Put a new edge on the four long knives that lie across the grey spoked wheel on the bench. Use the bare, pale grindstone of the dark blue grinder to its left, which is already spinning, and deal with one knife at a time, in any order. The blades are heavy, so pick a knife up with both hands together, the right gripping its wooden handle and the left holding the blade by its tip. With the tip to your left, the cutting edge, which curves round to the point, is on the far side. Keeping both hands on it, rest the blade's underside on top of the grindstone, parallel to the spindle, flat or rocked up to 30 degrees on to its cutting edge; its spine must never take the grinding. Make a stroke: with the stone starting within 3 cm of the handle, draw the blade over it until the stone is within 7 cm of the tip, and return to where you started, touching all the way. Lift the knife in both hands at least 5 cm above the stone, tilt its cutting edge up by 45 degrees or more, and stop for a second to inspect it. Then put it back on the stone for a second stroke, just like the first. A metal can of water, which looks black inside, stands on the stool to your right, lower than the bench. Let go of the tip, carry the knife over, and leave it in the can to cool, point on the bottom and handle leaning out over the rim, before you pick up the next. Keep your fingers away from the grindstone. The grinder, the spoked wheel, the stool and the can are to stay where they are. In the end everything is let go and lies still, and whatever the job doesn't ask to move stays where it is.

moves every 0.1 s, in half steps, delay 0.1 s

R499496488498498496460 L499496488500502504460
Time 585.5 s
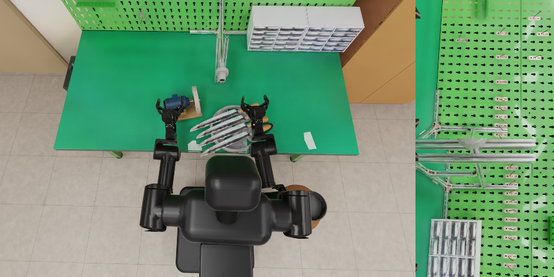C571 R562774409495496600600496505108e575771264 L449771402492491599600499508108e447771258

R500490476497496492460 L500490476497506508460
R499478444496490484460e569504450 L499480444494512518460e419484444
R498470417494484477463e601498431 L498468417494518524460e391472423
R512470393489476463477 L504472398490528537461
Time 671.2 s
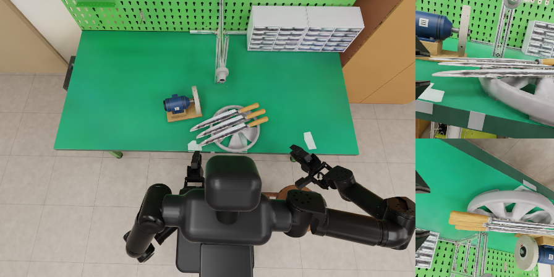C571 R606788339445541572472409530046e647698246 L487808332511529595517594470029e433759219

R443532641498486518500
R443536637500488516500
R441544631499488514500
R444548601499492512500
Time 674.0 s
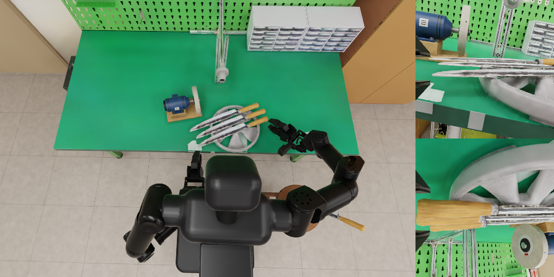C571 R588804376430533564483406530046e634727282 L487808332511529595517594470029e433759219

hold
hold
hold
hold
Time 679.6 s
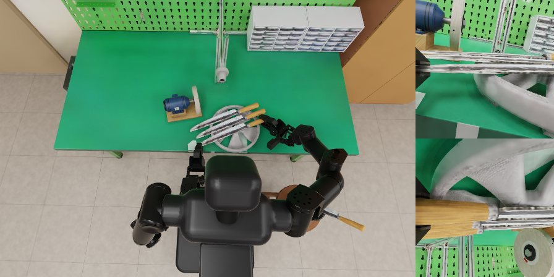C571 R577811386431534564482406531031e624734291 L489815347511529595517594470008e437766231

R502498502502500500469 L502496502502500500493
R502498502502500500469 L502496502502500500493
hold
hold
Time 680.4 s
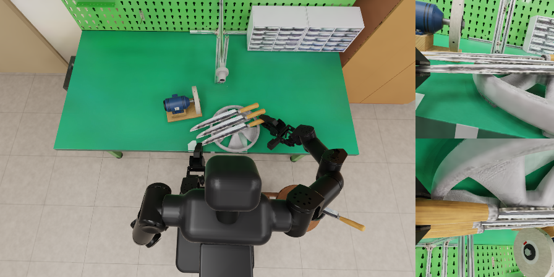C571 R577810387431533564482406529031e625733290 L489814347511528595517594470007e437766231

R500454500 L500452500510500503493
R500430500 L498430500514500505493
R472412503498504502490 L467412511513504507494
R441410505496506502490 L434406522511506507494
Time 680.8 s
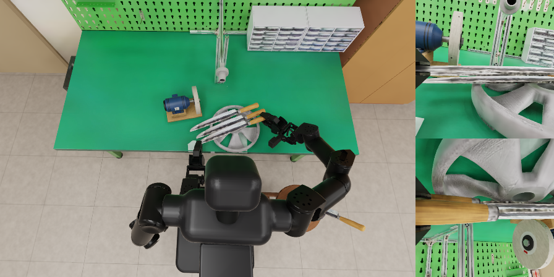C571 R575800387432535565482407532031e630728287 L488801348511522597514596477006e431763231

R411418506498506504490 L400412535509506507495
R405428507498508504490 L392424538507508507496
R397440504495508506490 L384432541501510506496
R395444504495508506490 L384434541497510506496
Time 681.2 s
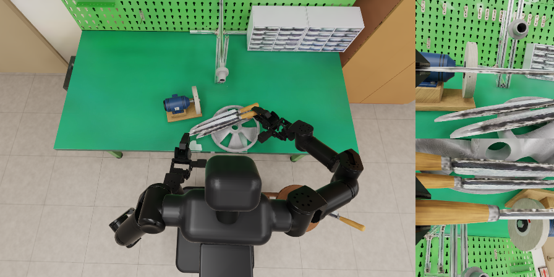C571 R558787389436537568485408536031e633725286 L468786355517519597510597479004e413753233

R393446510496508504490 L381438545497508506496
R390448514496508504490 L379442549495508506496
R389452522496508504490e454534538 L378444557495508508496
R389456528495506506490e442538545 L380448563497508508496
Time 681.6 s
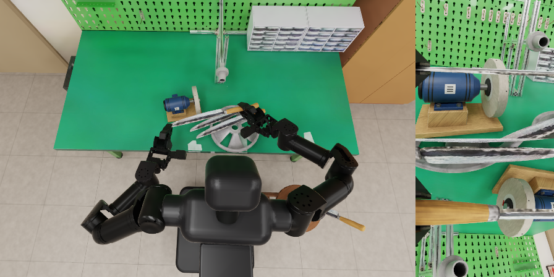C571 R538778392441539571489409541031e627728291 L446775365523523594507596474004e396737238

R394470542495506506490 L384462576497506506496
R396478557496506504490 L387474586497504506497
R414488580 L408490598
R431498596 L428500606
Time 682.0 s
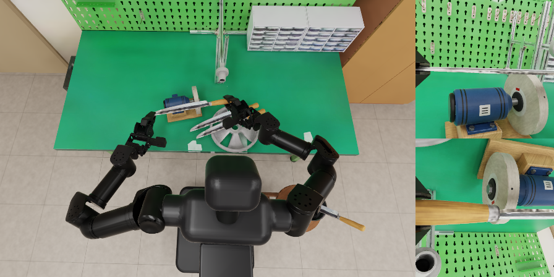C571 R519775403443540572492410544031e613733302 L426770381527526593504596472004e390729247

R456506578 L454508582
R471502556 L468502561
R483500533 L481502536
R488500521 L486500525
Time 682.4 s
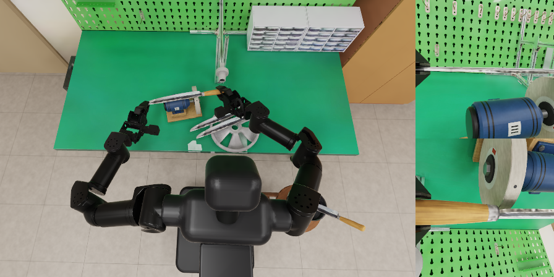C571 R513777415443540572492410544031e601733309 L420772393527526593503596472004e391731258

R493498509 L491500511
R496498504 L493500505
L494500501
L494500501
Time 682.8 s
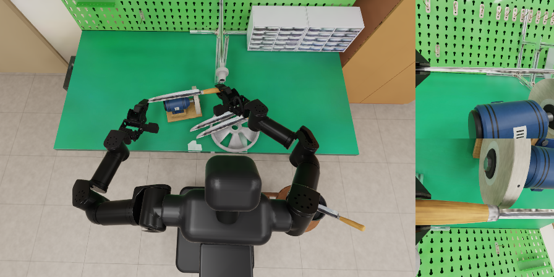C571 R512777417443540572492410544031e599733310 L419772394526526593503596473004e391732259

L494500501
L496500502
L496500502
hold
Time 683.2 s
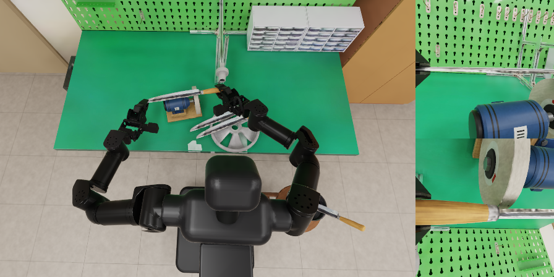C571 R512777417443540572492410544031e599733310 L419772394526526593503596473004e391732259

hold
hold
hold
hold
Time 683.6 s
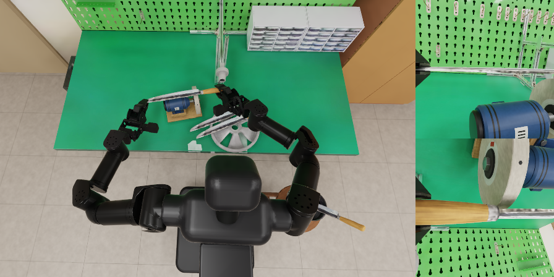C571 R512777417443540572492410544031e599733310 L419772395526526593503596473004e392732259

R498510500 L496510498
R492520499 L496522498
R492526497 L502526498
R492522497 L508522501
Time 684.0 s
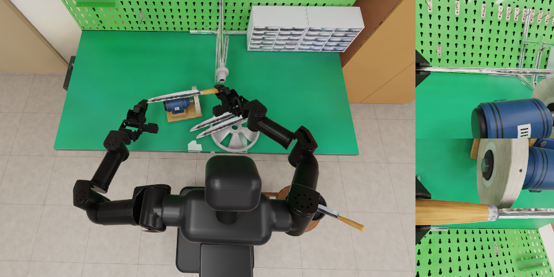C571 R511779417443540572493410544031e598734310 L418775394525525593503596473004e392733260

R490514497 L512514501
R488512495 L514512499
R496508496 L520508500
R502504496 L526506500
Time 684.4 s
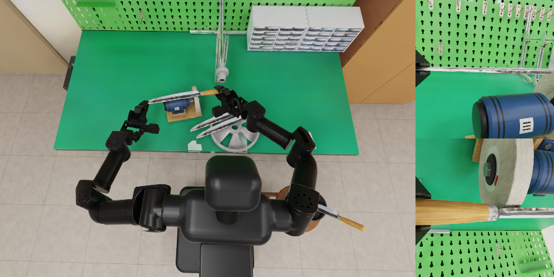C571 R511781417444539573493410543031e597734310 L418777395524525594503596473004e393735260

R520504498 L542506502
R534504501 L556506503498504498497
R552504507500498498490 L574506507500506496497
R563504510 L583508510500506496497
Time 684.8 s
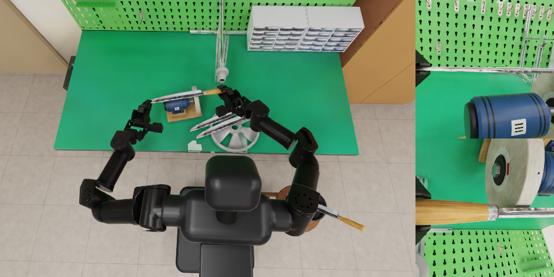C571 R518781418443539572493410543031e600733309 L424778397524525594504596473004e396739262

R571504513 L591506511500506496497
R573504513498500496490 L593506511500504496497
R550504507 L570504505500504496497
R550502507 L570504505498506496497
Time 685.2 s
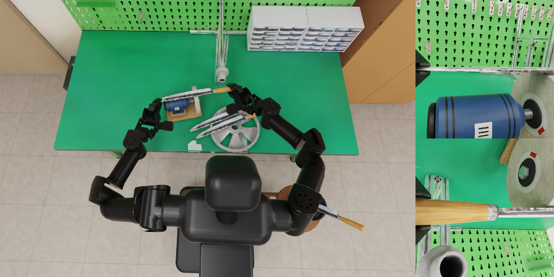C571 R531780421444540573491410543031e605731308 L438779400525524594505596474004e401745265

R556502507 L575504509498504496497
R547504508 L566502504500504496497
R549502509500500498490 L566504504
R557500509 L573506509
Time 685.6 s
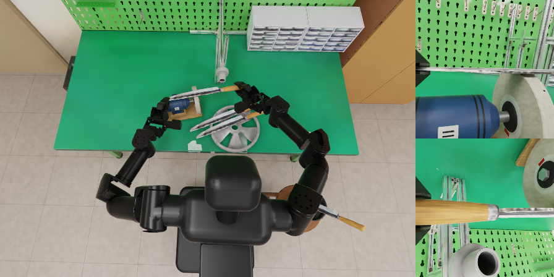C571 R540780423444540572491410542031e608729307 L447779402525524594506596474004e406749267

R549502509 L568504504500504496497
R549502509498500496490 L570504505498506496497
R557498509 L575504509498504498497
R549500509 L568504504
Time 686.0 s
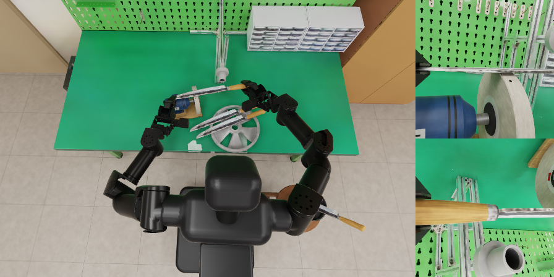C571 R552779425444541572489410542031e610728307 L459779404525524594507596474004e412753271

R547500508 L566504504500504496497
R551498509500498498490 L570504509
R557498511 L576504507
R545498508 L566504504
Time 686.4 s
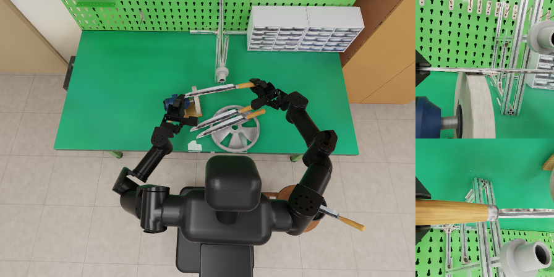C571 R563779428444541572488410542031e610726308 L470779406526523594508596474003e418757275

R528498505 L548504502
R516500503 L538504502498504498497
L526504498
R496500500 L516504496
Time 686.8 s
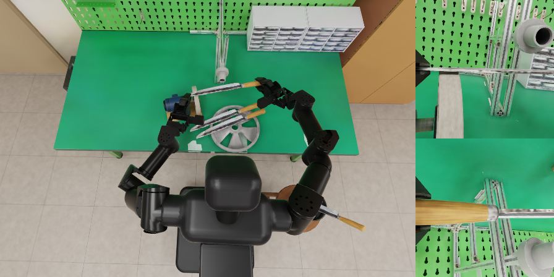C571 R569778429445541573488410542031e609725309 L475779408526523594509596474003e422758277

R484500497 L505504492
R476502494 L499504490
R461504490 L483504486
R451506487 L471504485
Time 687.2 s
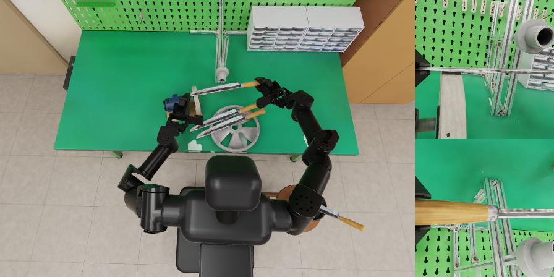C571 R566778429446541573488410542031e610726308 L473779407527523594509596474003e420758276

R433508482e505522486 L454504482
R426508479e501524486 L444504479500502502497
R418510476498498504490 L436502478
R418510476 L436502480498502504497
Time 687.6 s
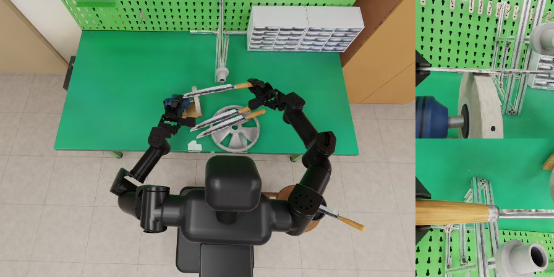C571 R554779426446541573488410542031e610728307 L461779404527523594509596474003e414754272

R439506482 L457504486
R439506482500496504490 L457502484
R429506481 L450502481
R435506482 L457502486
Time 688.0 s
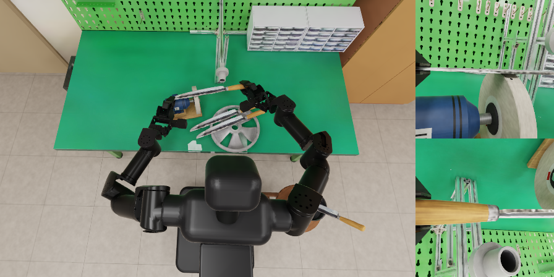C571 R543780424445541573490410542031e609731306 L450779402527524593508596473003e407750268

R435504482 L459502486500502504498
R429506481498498502490 L452500481
R435506482 L457502486
R436506480 L457502486
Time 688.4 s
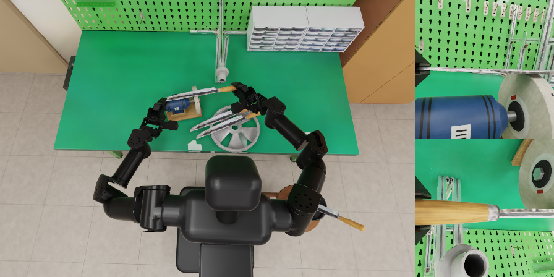C571 R532780422444540573491410543031e605733307 L439778400526524594506596474003e402745265

R428506479500498502490 L452500481498502502498
R434504480 L457502484
R442504480 L463502486
R445504483498496502490 L469502485
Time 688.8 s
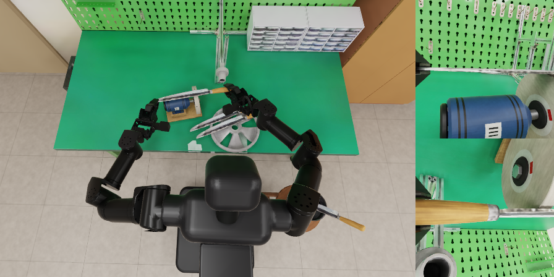C571 R523781420445540573492410542031e601735308 L430777398526525593506596473003e398741262

R442504480 L465502487500502502498
R459504484 L481502490
R467504485 L487502491
R469506487 L489502491
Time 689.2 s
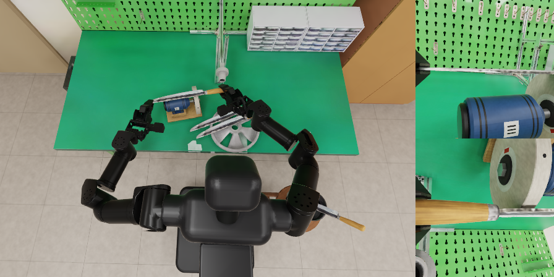C571 R517781418444540573492410543031e599736309 L424777396525525594505596473003e395738261

R467506487 L489502491498504502498
R471506487 L493502491
R475506488 L495502493
R477504488 L497502494
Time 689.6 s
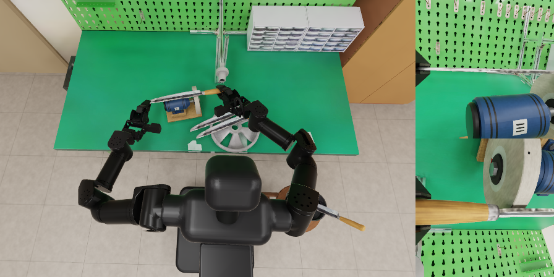C571 R513781418444539573492410543031e597736309 L420777396525525593504596473003e394736260

R475506488 L497502494
R477506490e488512495 L497502494
R481506490e490512495 L503502494
R487506491 L509502495
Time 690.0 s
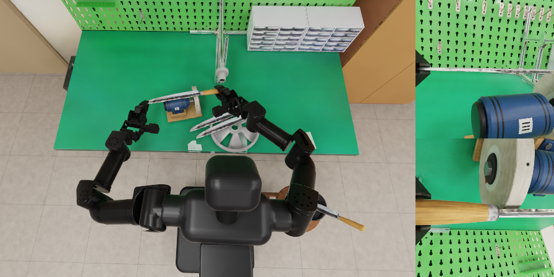C571 R511781417444539573492410543031e596737309 L418777395525525593504596473003e393735260

R491506491 L511502495
R491506491 L510502497
R491506491 L512502497
R493506491 L510502497
R493506491 L510502497
R493504493 L510502497
R493504493 L510502497
R493504493 L510502497
R493504493 L510502497
R493504493 L510502497
R493504493 L510502497
R493504493 L510502497
R495490491504498502490 L511488495504502500498
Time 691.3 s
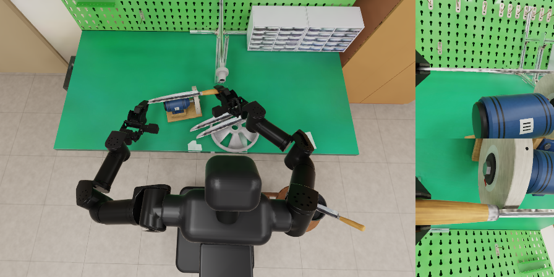C571 R511781417443539573492410543031e596738308 L418777395525525593504596473003e393735260

R495474489508498503490 L511474493508502503498
R495456486522498506490 L513458487524502504498
R496444482535498507490 L514448483535502507498
R500448474543498510490 L517456473543502508498
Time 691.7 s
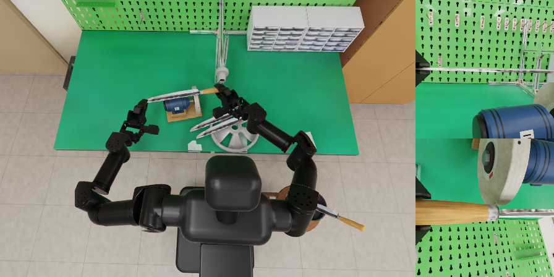C571 R511772416443526578495404529031e599739306 L418769393525511596500599489003e393735257

R501448472549498511490 L519458472549504509498
R501452468551500511490 L519462470549504509498
R501450466553500509490 L517462469551502509498
R501450464551498509490 L517462469551502509498
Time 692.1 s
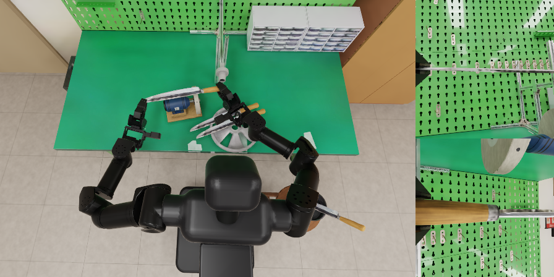C571 R513760411443490581503401490031e601743302 L420758388526476593492596527003e396740255

R501452464551498509490 L519462470551502511498
R502450462553498511490 L519458472551502511498
R500450462553498511490 L517458471551502509498
R500450462547498508490 L517456471547502508498
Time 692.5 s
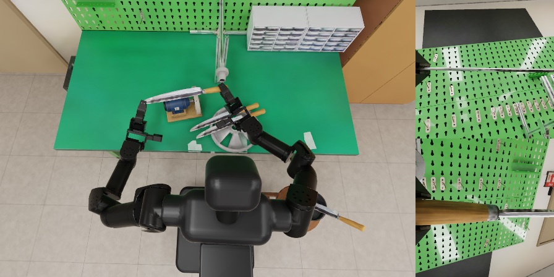C571 R516748404445456570510412453031e599746300 L423749381530445578486578561003e402747256

R500450462543500508490 L517456471543500508498
R499460468534500505490 L516464477533500507498
R496474476522498504490 L513476485522502504498
R493488485512498501490 L511488493510502503498
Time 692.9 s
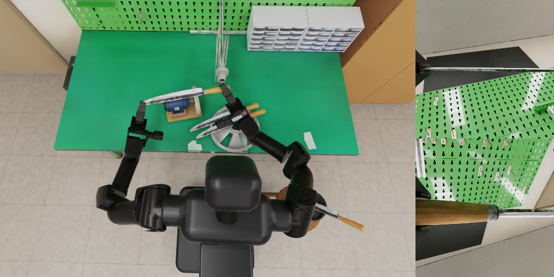C571 R517740398447438558514427433031e595747301 L425741375533429562483560578003e406750259

R491496493 L508498499
R491498493 L508502499
R491498493 L510502499
R491498493 L510502499
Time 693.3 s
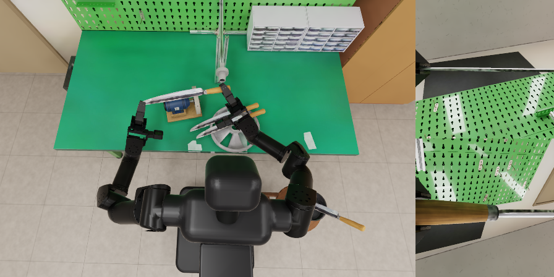C571 R517740398448437557514428432031e595747301 L424741375533428561482559579003e406751260

R491498493 L510502499
R491498493 L510502499
R491498493 L508502499
R491498493 L508502499
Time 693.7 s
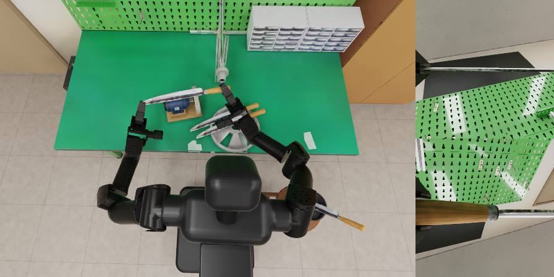C571 R517740398448437557514428432031e595748301 L424741375533428561482559579003e406751260

R491498493 L510502499
R491498493 L510502499
R491498493 L510502499
R491498493 L508502499
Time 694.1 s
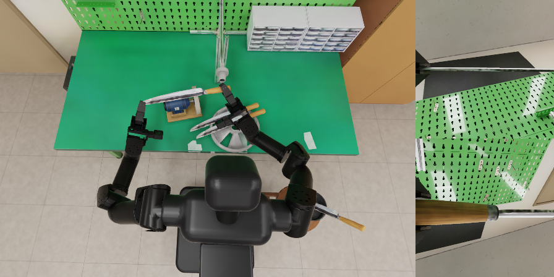C571 R517740398448437557514428432031e595748301 L424741375533428561482559579003e406751260

R491498493 L508502499
R491498493 L510502499
R491498493 L510502499
R491498493 L508502499
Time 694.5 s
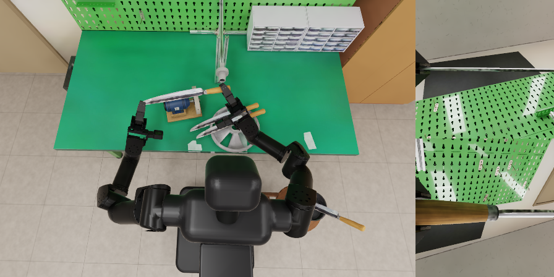C571 R517740398448437557514428432031e595748301 L424741375533428561482559579003e406751260

R491498493 L508502499
R490508499492498497490 L508510503492502499498
R488516503484498497490 L505518507484502499498
R485532509472496493490 L503530512472502495498
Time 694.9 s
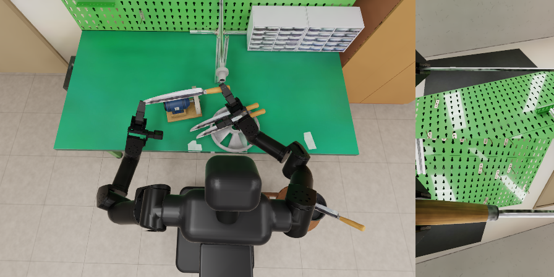C571 R517741400447441561512424437031e596747300 L424742377532431565483564575003e405750258

R483544514463496492490 L500540518461502492498
R482548516455496492490 L500542518453504492498
R480546516451496489490 L500542518449504491498
R482544516449496489490 L500540518449504491498
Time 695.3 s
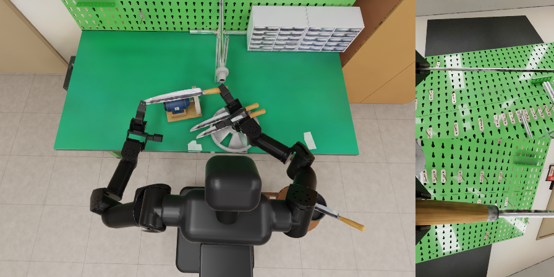C571 R515753405444468576507406466031e600746299 L422751382527455585488586550003e400745254

R484542517449496489490 L502540518449502491498
R486540517451496491490 L504538518449502491498
R486538519451496491490 L504536520449504489498
R486538519451498491490 L504534522449504489498
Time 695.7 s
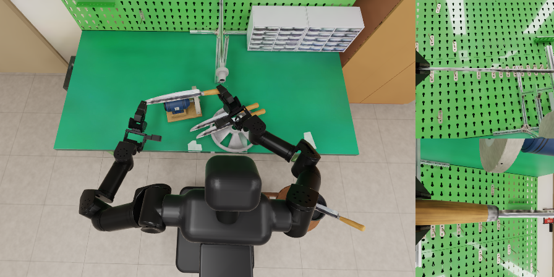C571 R513765409442504581500400506031e603742301 L420762387524490596496599512003e394737252

R486534521451498489490 L502532524451504491498
R486532525457498492490 L502532526457502492498
R487530529464498495490 L503528530465502493498
R490522525478498496490 L506524527476502494498
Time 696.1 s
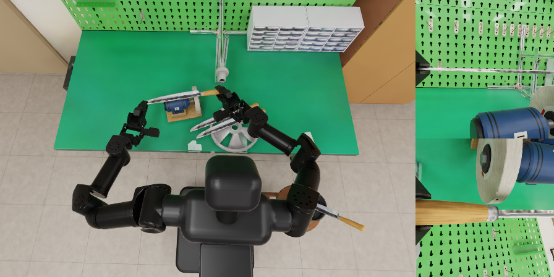C571 R512776414443535574494408539031e601739306 L419771392525521595502597478003e392732256

R490510521488498499490 L506514523488502497498
R491502511 L507506513
R492494503 L508500505
R492492499 L508498501
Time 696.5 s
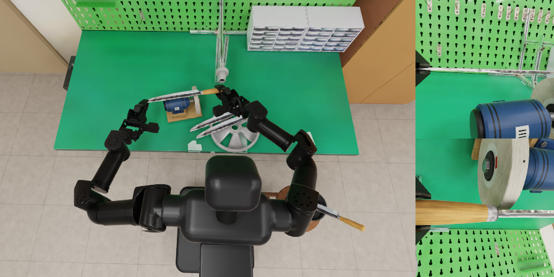C571 R512778416443540572492410544031e597737308 L419773395525526593503596473003e392733259

R492494499 L508498499
R492494499 L508498499
R492494499 L508498499
R492492499 L508498499
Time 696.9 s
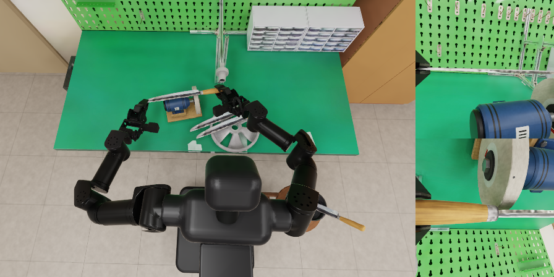C571 R512778416443540572492410544031e597737308 L419773395525526593503596473003e392733259

R492492497 L508498499
R492494497 L508498499
R492494499 L508498499
R492494499 L508498499
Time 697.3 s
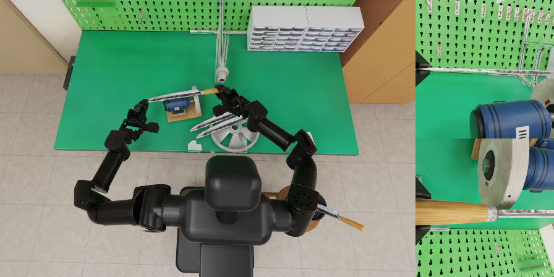C571 R512778416443540572492410544031e597737308 L419773395525526593503596473003e392733259

R492494497 L508498499
R492492497 L508498499
R490502497 L506508499
R490510497 L504518498
